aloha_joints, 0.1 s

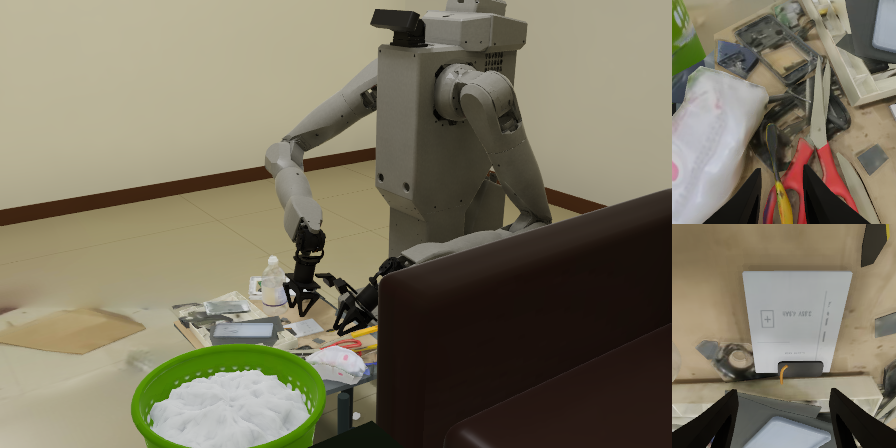R joints -47 -31 88 96 56 11 72, 464 -20 68, 19 -4 -98, 11 99 -2, 60. L joints -22 14 -8 -110 6 39 6, 454 177 88, 70 -21 -68, -29 -96 0, 27. Camera 1373 1485 967, -54 -77 -34, -82 57 0
[-0.388, 0.241, -0.132, -1.928, 0.097, 0.681, 0.100, 0.30, -0.813, -0.545, 1.544, 1.670, 0.975, 0.185, 1.258, 0.67]

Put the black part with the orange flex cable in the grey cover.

[-0.442, 0.253, -0.093, -1.947, 0.108, 0.672, 0.104, 0.30, -0.819, -0.516, 1.569, 1.618, 1.024, 0.210, 1.212, 0.67]
